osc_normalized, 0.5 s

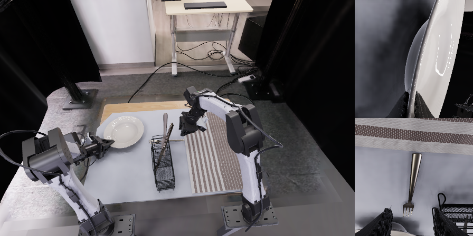R 383 -45 81, -6 43 -90, -99 -11 1, 40. L 382 317 28, 62 -63 -47, 34 -32 88, 7. Camera -125 11 815, 63 -4 -78, -8 -100 -1

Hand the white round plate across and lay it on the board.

[-0.016, 0.094, -0.200, 0.002, -0.004, 0.000, 0.09, 0.001, 0.002, 0.028, -0.002, 0.008, 0.002, 0.19]
